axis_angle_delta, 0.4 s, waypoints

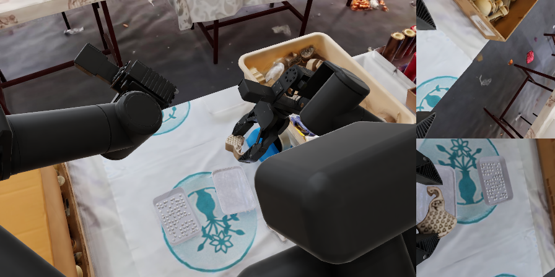R 439 -90 140, 5 55 -83, 99 -15 -4, 68. L 582 168 253, 61 24 -76, 62 -74 27, 108. Camera -15 168 880, 55 -21 -80, -36 -93 0

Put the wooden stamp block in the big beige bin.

right position: 4.4 -12.9 5.7; rotation: -0.13 -0.04 -0.99 14.5; gripper: 5.5
left position: -0.9 -1.3 -1.0; rotation: 0.29 0.40 -0.87 3.0; gripper: 10.8
